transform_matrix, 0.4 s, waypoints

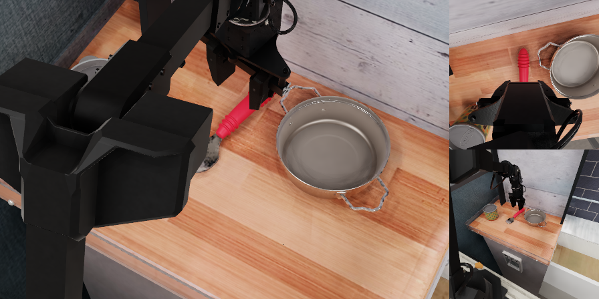R 381 91 63, 0 0 -100, -17 -98 0, 40. Camera 9 -121 624, 45 28 -85, 53 -85 0
matrix: 0.985 -0.173 -0.003 0.381 -0.173 -0.985 -0.002 0.091 -0.002 0.002 -1.000 0.063; gripper: 0.040

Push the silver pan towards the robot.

matrix: 0.981 -0.192 0.000 0.377 -0.192 -0.981 -0.001 0.033 0.000 0.001 -1.000 0.067; gripper: 0.046
